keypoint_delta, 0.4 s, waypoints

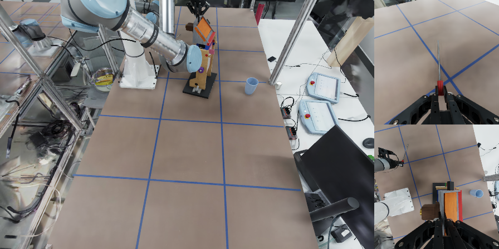R 63 549 1121, 3 100 -3, 95 -3 -31, 7. L -175 960 1539, 28 88 38, 82 0 -58, 17. Camera 1008, 0 82 58, 100 0 0

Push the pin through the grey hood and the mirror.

R500500500507500498493500502 L499468500487501509514500490
